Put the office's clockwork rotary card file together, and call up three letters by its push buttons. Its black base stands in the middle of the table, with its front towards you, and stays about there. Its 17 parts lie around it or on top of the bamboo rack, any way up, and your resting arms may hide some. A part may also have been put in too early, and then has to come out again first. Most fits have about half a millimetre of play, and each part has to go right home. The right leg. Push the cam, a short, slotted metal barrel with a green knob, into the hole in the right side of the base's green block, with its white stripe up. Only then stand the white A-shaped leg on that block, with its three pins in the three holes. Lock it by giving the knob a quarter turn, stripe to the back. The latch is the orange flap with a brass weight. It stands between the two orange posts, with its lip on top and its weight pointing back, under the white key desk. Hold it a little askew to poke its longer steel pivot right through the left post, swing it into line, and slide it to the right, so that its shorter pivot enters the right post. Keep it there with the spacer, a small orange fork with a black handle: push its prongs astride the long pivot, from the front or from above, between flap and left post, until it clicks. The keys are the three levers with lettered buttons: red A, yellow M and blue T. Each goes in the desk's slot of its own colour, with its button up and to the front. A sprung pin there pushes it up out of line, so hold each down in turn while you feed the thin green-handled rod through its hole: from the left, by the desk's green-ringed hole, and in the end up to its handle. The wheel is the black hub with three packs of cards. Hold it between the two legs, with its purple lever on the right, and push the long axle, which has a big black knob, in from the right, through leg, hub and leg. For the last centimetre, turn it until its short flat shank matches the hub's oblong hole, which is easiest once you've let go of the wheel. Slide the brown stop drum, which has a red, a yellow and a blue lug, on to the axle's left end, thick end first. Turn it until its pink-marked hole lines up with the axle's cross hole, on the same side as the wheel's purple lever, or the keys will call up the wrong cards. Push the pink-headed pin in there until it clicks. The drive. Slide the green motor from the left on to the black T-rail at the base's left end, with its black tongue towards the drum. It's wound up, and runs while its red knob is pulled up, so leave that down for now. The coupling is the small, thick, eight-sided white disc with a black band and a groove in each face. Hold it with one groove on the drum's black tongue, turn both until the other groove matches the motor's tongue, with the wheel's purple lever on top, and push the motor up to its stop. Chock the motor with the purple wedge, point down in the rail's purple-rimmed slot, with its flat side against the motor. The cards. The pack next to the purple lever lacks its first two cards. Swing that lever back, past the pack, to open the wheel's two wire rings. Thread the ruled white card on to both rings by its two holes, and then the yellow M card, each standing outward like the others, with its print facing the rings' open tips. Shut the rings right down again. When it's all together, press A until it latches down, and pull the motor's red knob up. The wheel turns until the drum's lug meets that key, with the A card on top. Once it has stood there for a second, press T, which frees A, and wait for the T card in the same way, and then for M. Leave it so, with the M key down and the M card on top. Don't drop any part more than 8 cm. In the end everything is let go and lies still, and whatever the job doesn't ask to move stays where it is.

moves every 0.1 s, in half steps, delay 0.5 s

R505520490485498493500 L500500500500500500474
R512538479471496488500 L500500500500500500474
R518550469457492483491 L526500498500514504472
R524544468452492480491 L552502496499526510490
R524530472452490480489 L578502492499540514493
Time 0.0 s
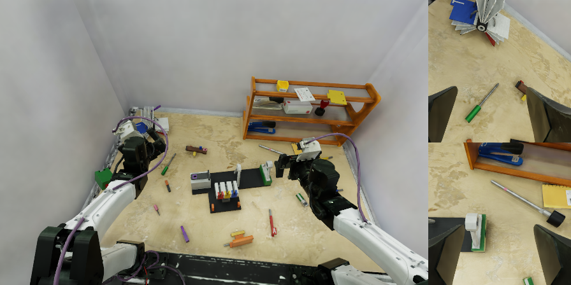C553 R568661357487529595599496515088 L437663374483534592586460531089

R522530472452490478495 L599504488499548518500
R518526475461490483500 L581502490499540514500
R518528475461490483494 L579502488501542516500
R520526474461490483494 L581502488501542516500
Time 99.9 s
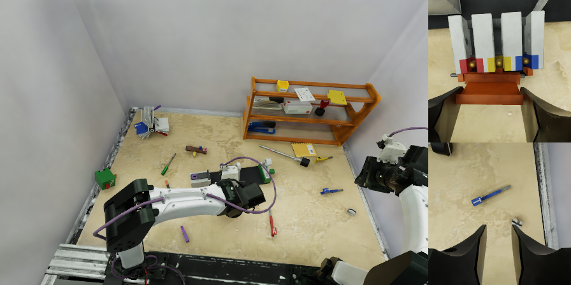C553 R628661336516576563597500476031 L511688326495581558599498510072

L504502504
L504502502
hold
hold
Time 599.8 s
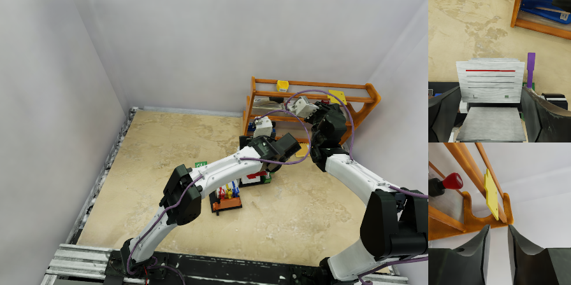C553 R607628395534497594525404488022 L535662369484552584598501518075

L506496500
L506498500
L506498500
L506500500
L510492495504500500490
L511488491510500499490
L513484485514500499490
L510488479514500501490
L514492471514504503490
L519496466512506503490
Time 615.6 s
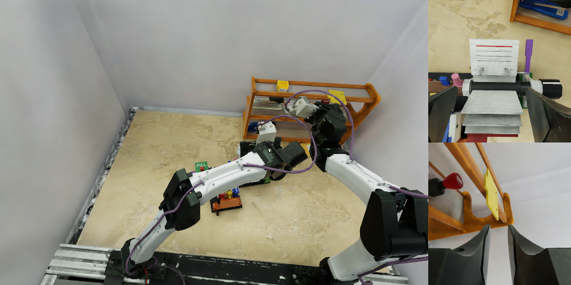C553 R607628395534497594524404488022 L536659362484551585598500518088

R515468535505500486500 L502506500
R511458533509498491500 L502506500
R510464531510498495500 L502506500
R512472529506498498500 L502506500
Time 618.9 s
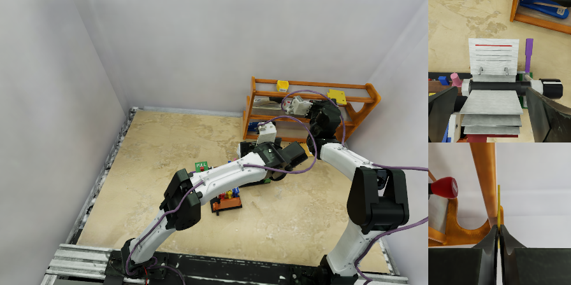C553 R613633409535497594500400497003 L536660362484551584598501518088

R499478492
R499468490
R499468490
R499470490
R499470488
R499470488
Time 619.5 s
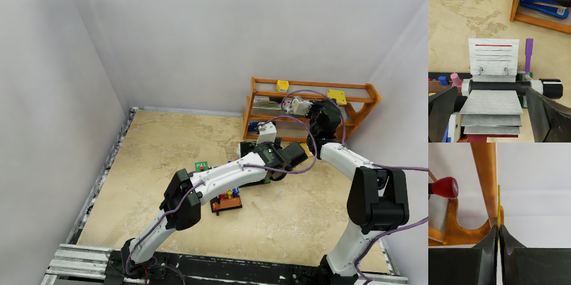C553 R613633409535497594500400497003 L536660362484551584598501518088

R499470488
R499470488
R499470488506500502498
R499474492506500502498
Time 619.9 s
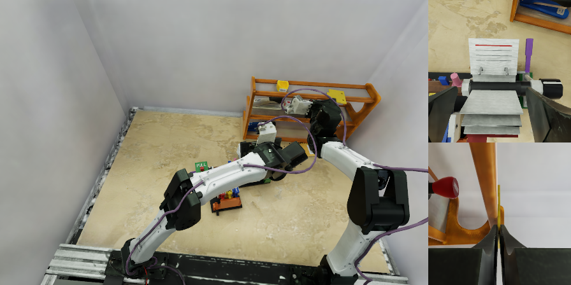C553 R613632409535499594500400499003 L536660362484551584598501518088

R500482496
R500496500
hold
hold
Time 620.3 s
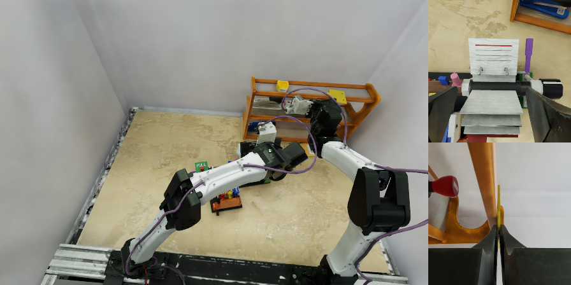C553 R612631408535499594500400500003 L536660362484551584598501518088

hold
hold
hold
hold
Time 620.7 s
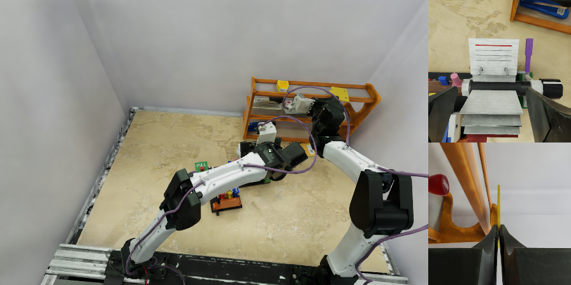C553 R612628408535498594500400498003 L536660362484551584598501518088

hold
R498508472498500502498 L508484501504510494500
R496512442494500502498 L518468501507520487500
R494518426492500505498 L522458500511526483500
R485516411489498511498 L522422498514532473500
R475518412483496519498 L524392496519538464500
R474534426479496520498 L522394496517534467500
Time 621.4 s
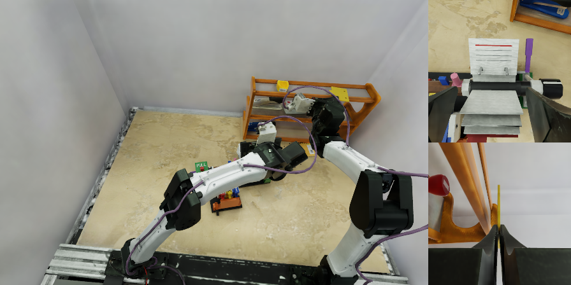C553 R612628408535498594500400497003 L536660362484551585598501518088

R462544443472494526498 L520394496519536466500
R451556460467490535498 L520400496517540467500
R443566468459488541498 L511412491518544469500
R440556473457486545498 L511402489517548467500
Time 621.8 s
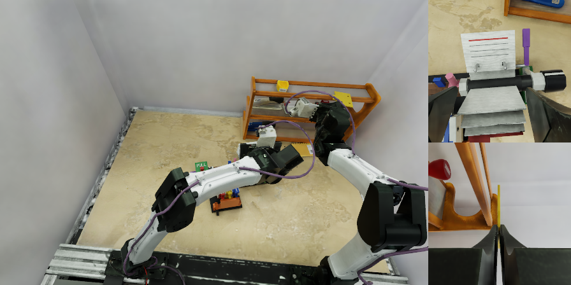C553 R612627398535499594503400498003 L537662360494551586600501507088

R438536473461486547498 L512390493519548464500
R436528471464486549498 L510386495521548462500
R435534467462486549498 L504410498518534471500
R433540465460486549498 L498434498514522477500
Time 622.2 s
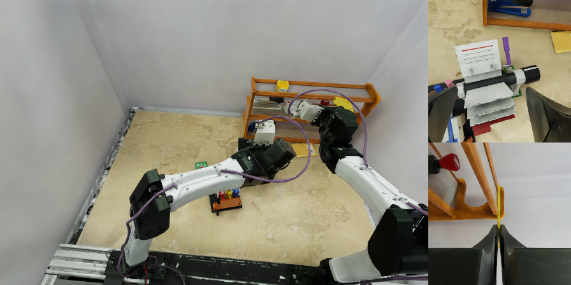C553 R607628389531513594519402507003 L538651357517546587598489486088

R433542465458486549498 L500452502511512483500
R431544465458484549498 L500468502507508487500
R429548467458484549498 L496470504507504489500
R428558471454482550498 L494468506507504489500
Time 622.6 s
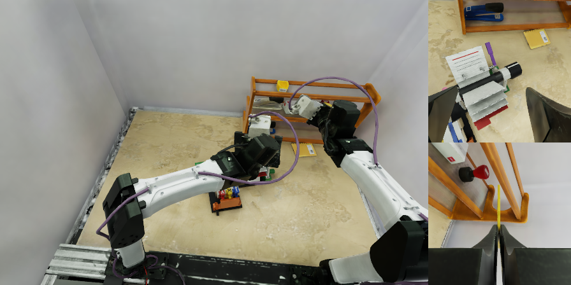C553 R601627387522528594536409519003 L538642356537540584593480469088

R430566471452482550498 L494468506507502489500
R430564471452482550498 L494468506507502487500
R431558467454484550498 L494468504505500490500
R431550467454484550498 L496472502505500490500
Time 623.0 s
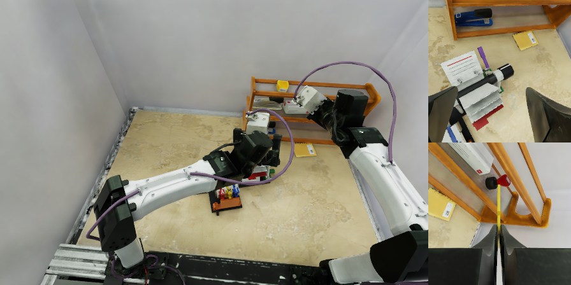C553 R594624383508541591555422530003 L539639355543537582590477463088

R435546469456484550498 L500480500504502494500
R437544469456484550498 L502492500
R439546469456484550498 L500506502
R437544467456482552498 L500512500
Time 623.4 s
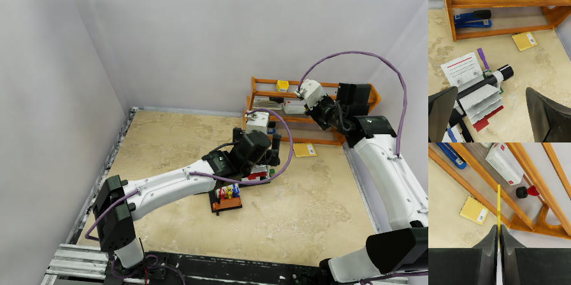C553 R583626381487555583569445547003 L538638356545535582589476462088

R435538469456482552498 L500512500
R435536467458482551498 L500510500
R433530469458482551498 L500508500
R433530467458482551498 L500508500
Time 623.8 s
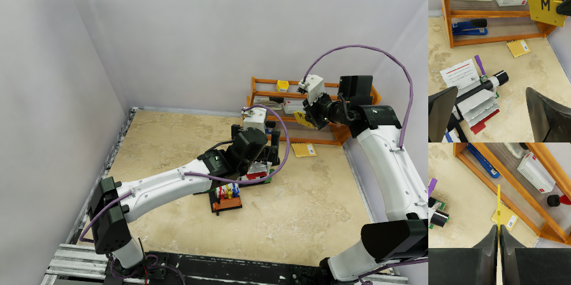C553 R576627378472560575575465556003 L538634356547531583588473460088

R435526469460480553498 L500508500
R435524469460480553498 L500508500
R437522469460480553498 L500508500
R436520471460480553498 L500508500
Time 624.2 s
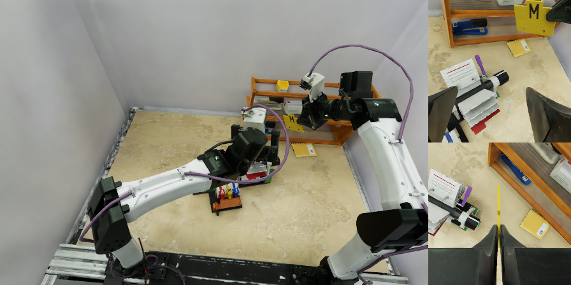C553 R569628376454561564576491564003 L538634356547531583588473460088

R440520473462482551498 L500508500
R446518474463482547498 L500508500
R454522479469484540498 L500506500
R467528485472486530498 L500506500
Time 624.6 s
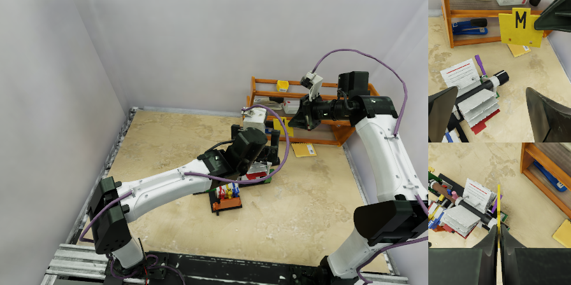C553 R562629374436556553571517568003 L538634356547531583588473460088

R473536486474488524498 L500506500
R477540488475490520498 L500504500
R477544486475490520498
R477546484473490520498
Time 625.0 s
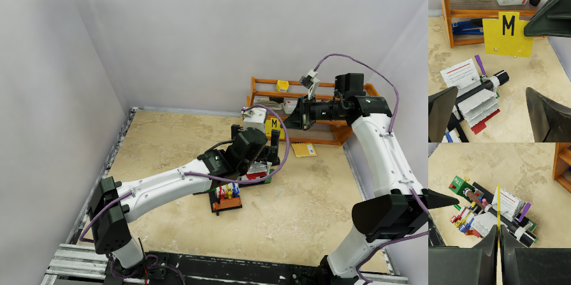C553 R554627371422547542561539569003 L538634356547531583588473460088

R477540484475490518498
R481532485481490515498
R483530487485492511498
R487532487485492507498
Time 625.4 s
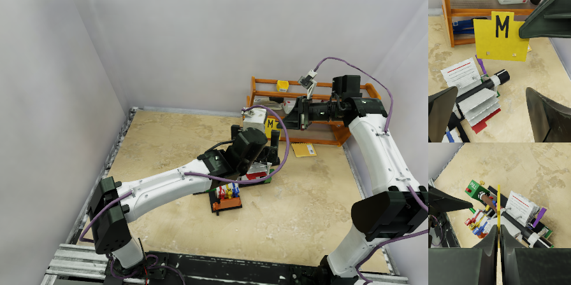C553 R551627370417541537555549568003 L538634356547532583588474460088

R489532487486492505498
R491528487486492505498
R491528487486492505498
R491530489486494505498
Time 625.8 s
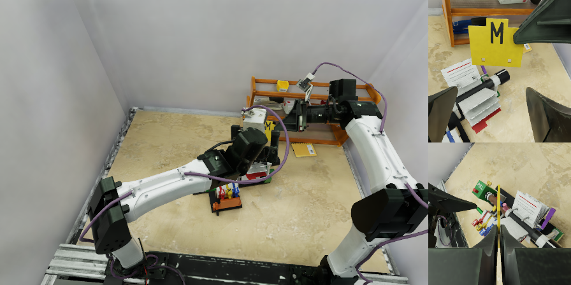C553 R550629369414538534550556566003 L538634356547532583588474460088

R493528490488496503498
R498520494492498501498
R498506496
hold
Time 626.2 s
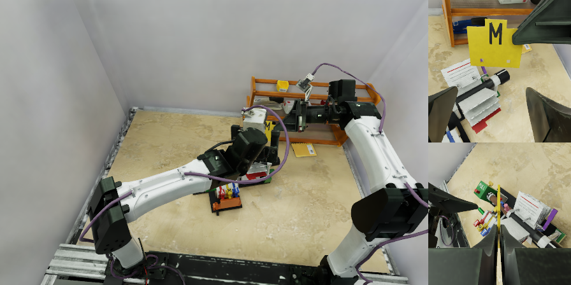C553 R549629369413537533549557566003 L538634356547532583588474460088

R500496500
R500496500
R498496500
R500496500
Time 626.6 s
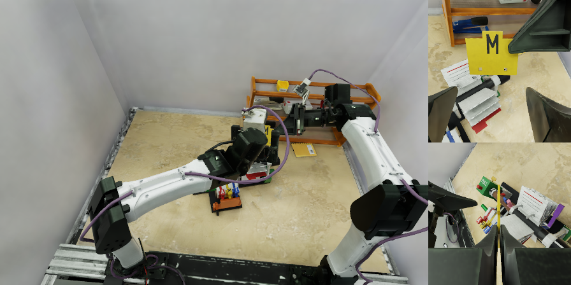C553 R549633368412537530547562563003 L538635356547532583588474460088

R498496500
R500496500
R500496500
R500496500
R500496500 L509508513
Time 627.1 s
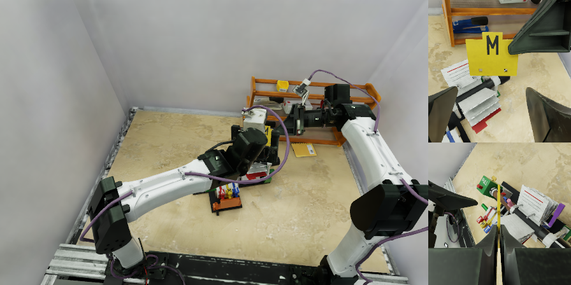C553 R549634368412537529547562563003 L538635356546532582588474460088

R498496500 L518514525496502500500
R500496500 L518512525
R500496500 L520504529
R500496500 L518490525
R500496500 L518482525501500492500
R500496500 L516482521501500492500
R500496500 L513484519502500494500
R500496500 L513482517502500494500
R500496502 L513478517503500492500
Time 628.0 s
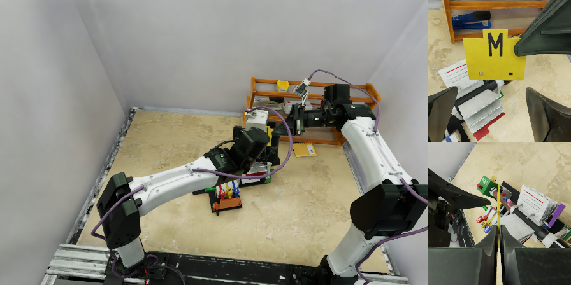C553 R549634368412537529547562563003 L540641360546536581589476461088

R500496502 L511480517504500494500
R500496500 L512484519504500494500
L513482519504500494500
L511478515504500494500
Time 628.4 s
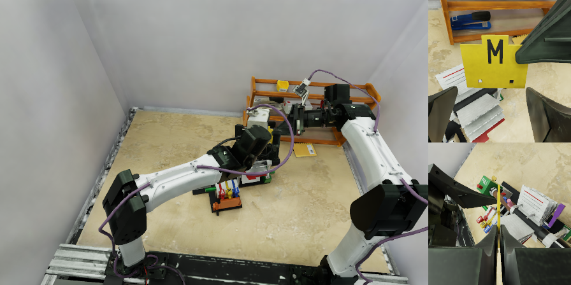C553 R549634368412537529547562563003 L541642362545537581589475462088

R500496502 L509474511503502492500
L507472508505502492500
L506472506505502492500
L506472506505500492500
